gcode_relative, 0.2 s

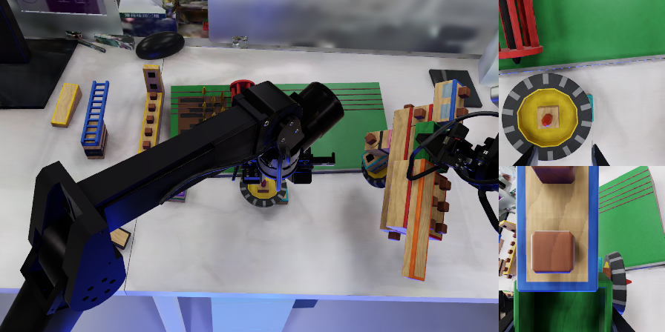R 396 -259 211, 70 52 -49, 15 -78 -60, 52. L 399 -40 101, 37 -6 -93, 5 -100 8, 34. Camera -10 8 700, 57 0 -82, 7 -100 5

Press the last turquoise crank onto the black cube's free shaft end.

T1 G91 G1 X0.1 Y0.1 Z0.4 A0.1 B0.1 C0.1 S11.0
T2 G91 G1 X-0.1 Y0.0 Z0.0 A0.4 B-0.3 C0.2 S34.2
